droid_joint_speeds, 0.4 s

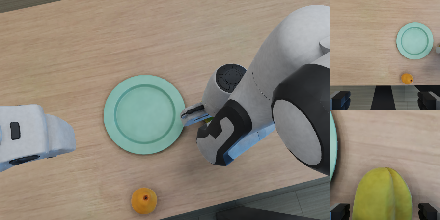R joints 13 43 -1 -141 -8 183 58, 411 -149 36, 0 0 -100, 14 -99 0, 78. L joints 0 -38 0 -159 -1 120 45, 326 249 417, -3 -1 -100, 0 -100 1, 78. Camera 221 38 913, 25 -6 -97, -23 -97 0

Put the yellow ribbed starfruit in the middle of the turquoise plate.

[-0.01, 0.00, 0.01, 0.00, 0.00, 0.00, 0.00, 0.17, 0.00, 0.00, 0.00, 0.00, 0.00, 0.00, 0.00, 0.01]
